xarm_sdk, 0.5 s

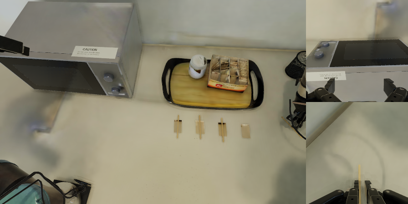R 437 -474 37, -30 -22 -93, -60 80 0, 14. L 375 466 430, 49 1 -87, 0 100 1, 88. Camera 96 4 778, 44 14 -89, 17 -98 -8
right.set_servo_cartesian([436.6, -473.6, 36.8, 179.8, -22.2, -143.1])
right.set_gripper_position(134)
left.set_servo_cartesian([374.6, 466.4, 430.3, 179.3, 29.2, 179.6])
left.set_gripper_position(849)

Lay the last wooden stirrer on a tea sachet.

right.set_servo_cartesian([438.7, -475.5, 18.3, 179.7, -22.4, -143.0])
right.set_gripper_position(137)
left.set_gripper_position(850)
